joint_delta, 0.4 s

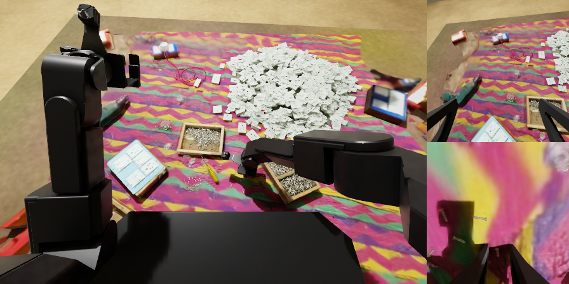R joints -42 10 99 -38 -44 21 40, 500 -105 13, 1 0 -100, 95 -30 1, 25. L joints 17 -11 1 112 4 -1 -73, 604 266 446, 83 9 -55, 1 -99 -15, 99. Torso joints 329. Base. Camera 219 24 751, 49 1 -87, 0 -100 -1

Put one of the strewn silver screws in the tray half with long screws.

R501499500504499505497475 L500500500500500500500499 B500500500
